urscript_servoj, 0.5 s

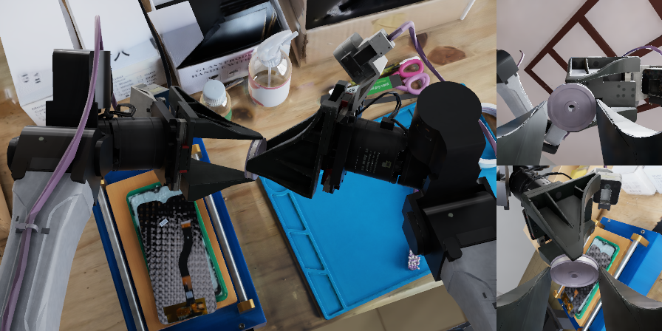R joints -9 61 40 6 -58 36, 298 -118 260, 64 75 -13, 45 -51 -73, 47. L joints -24 112 95 -45 66 -75, 308 -98 250, -21 -91 -36, 63 -41 66, 47. Camera 94 -15 952, 27 -11 -96, -38 -93 0
servoj([-0.1494, 1.0660, 0.7015, 0.1119, -1.0050, 0.6196]) # right
rq_move(118) # right
servoj([-0.4259, 1.9611, 1.6663, -0.7920, 1.1476, -1.3005]) # left
rq_move(118) # left

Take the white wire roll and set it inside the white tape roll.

servoj([-0.1548, 1.0525, 0.6949, 0.1073, -1.0053, 0.6167]) # right
rq_move(150) # right
servoj([-0.4256, 1.9611, 1.6663, -0.7920, 1.1438, -1.3003]) # left
rq_move(62) # left
